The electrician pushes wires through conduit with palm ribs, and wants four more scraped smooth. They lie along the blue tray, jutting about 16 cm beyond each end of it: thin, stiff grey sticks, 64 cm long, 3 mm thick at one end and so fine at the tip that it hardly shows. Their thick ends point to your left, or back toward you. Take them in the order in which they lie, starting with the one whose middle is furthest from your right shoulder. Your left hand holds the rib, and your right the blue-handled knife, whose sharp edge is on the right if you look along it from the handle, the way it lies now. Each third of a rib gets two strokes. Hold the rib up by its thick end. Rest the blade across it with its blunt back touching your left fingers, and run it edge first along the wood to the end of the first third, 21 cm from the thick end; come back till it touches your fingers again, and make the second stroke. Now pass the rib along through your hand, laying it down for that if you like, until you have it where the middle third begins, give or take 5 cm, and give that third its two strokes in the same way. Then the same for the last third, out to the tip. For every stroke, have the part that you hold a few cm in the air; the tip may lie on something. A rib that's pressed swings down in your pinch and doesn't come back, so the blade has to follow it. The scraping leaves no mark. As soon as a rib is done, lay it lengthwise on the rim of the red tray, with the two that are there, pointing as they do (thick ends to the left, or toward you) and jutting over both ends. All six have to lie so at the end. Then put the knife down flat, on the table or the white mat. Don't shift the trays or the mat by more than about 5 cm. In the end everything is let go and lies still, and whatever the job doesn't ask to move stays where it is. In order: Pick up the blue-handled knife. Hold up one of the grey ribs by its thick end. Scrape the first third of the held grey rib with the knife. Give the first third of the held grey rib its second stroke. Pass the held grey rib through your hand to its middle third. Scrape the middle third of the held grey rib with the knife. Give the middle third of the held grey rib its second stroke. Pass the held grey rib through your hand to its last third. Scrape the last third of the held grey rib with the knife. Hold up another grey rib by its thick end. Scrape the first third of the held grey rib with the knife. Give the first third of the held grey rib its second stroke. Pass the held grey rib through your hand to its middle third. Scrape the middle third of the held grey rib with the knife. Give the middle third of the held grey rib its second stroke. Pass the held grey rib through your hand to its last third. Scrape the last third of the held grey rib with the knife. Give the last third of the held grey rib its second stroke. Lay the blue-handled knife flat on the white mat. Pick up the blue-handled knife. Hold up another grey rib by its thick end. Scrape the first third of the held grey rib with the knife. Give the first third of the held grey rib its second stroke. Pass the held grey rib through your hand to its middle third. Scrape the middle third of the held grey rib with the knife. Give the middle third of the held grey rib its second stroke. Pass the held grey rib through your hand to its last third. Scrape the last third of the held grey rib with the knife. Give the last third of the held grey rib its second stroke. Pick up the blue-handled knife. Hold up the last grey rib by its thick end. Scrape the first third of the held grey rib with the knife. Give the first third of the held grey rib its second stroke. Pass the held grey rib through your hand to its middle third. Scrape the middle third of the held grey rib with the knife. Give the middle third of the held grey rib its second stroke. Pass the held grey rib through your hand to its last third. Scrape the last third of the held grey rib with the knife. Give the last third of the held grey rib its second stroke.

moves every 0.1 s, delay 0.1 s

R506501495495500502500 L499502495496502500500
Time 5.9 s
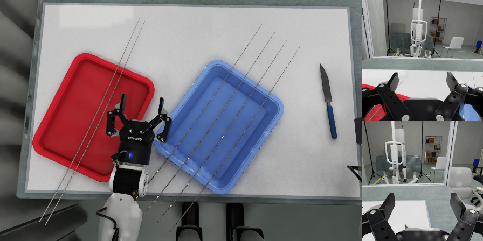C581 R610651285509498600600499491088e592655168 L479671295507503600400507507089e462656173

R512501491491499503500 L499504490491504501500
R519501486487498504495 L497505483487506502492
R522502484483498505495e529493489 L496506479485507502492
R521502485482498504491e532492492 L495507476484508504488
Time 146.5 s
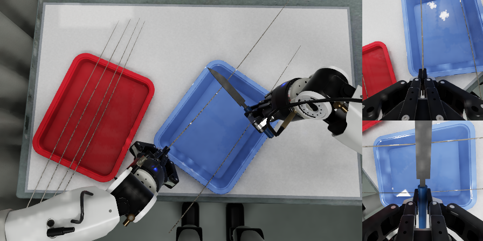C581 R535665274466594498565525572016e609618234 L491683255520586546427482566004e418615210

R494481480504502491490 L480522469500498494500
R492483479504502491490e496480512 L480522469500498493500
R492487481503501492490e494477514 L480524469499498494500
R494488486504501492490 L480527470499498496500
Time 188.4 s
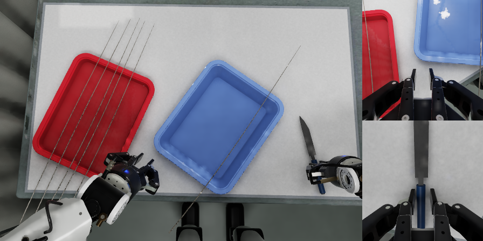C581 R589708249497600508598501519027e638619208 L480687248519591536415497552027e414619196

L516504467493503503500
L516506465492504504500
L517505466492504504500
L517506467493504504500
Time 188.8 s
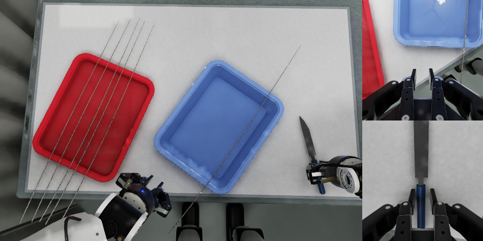C581 R589708249497600508598501519027e638619208 L486689234515596526417498556027e417623196

L517507467493504504500e514519498
L517508466493503504500e515520497
L517510467493503503500
L514511471493503503500
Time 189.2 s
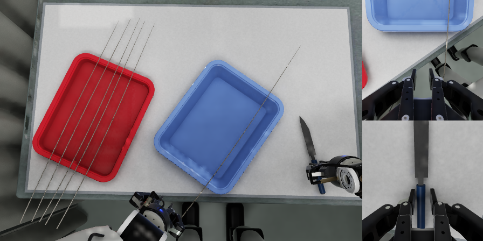C581 R589708249497600508598501519027e638619208 L492692221509598516420498560027e422630197

L511510476494502503500
L509509481496502503500
L506507487497502502500
L504508490
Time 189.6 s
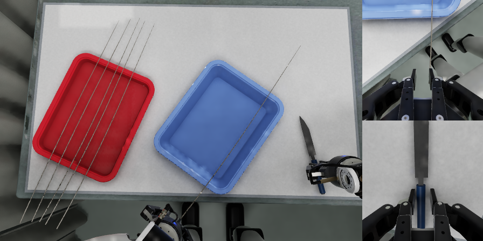C581 R589708249497600508598501519027e638619208 L496695212506599509422499562027e427635197

L502509492498500501500
L502509493
L501507495499501501500
L501507495
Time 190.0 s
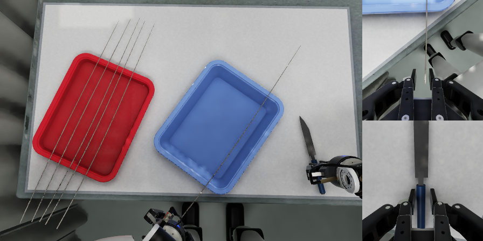C581 R589708249497600508598501519027e638619208 L497698209505600508422499563027e429636197

L501507495499501501500
L501507495
L501505496499500501500
L500503497
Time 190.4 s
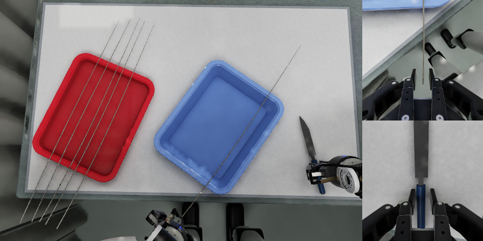C581 R589708249497600508598501519027e638619208 L497700208504600507423499563027e430637196

L500502498
L499502499
L499501499
hold
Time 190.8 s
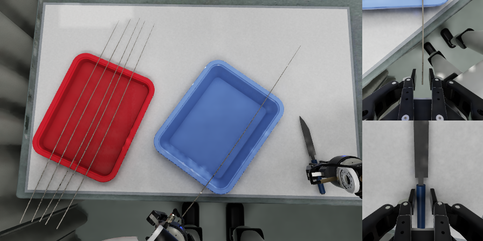C581 R589708249497600508598501519027e638619208 L497701208504600507423499563027e430638196

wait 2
R500501500 L499507499
R500502500 L499514499
R500503500 L500516499
R500504500 L501514499
R499502500501500500495 L501510499499500500495
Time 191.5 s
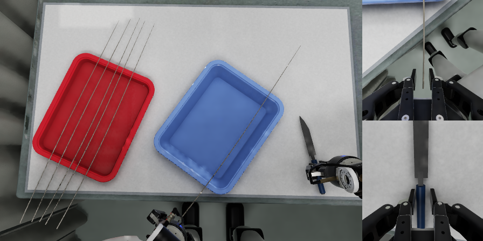C581 R589709249498600508598501518027e637619208 L497706207503600507423498563027e430639195

R499501500501500500495 L500508499499500500495
R500501499500500500474 L500504501500500500474
R501501500500500500476 L500501501500500500476
R502501500500500500485 L501500501501500500488
